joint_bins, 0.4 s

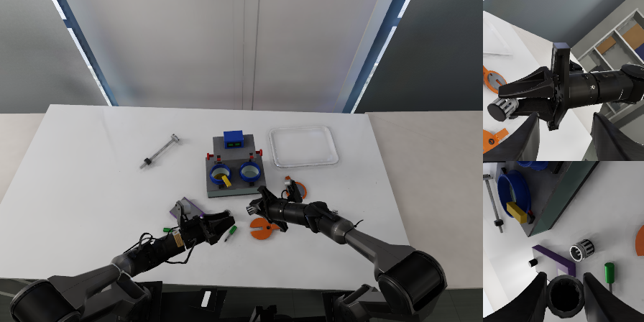R joints 36 84 -37 85 21 -4, 265 -34 133, 38 66 -65, -46 -48 -75, 28. L joints -35 67 -10 33 -55 -72, 188 49 222, 50 -86 -6, -58 -38 72, 43. Camera -107 9 960, 55 1 -84, 4 -100 1

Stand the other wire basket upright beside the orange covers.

143 139 129 113 83 107 43 128 128 128 128 128 128 111
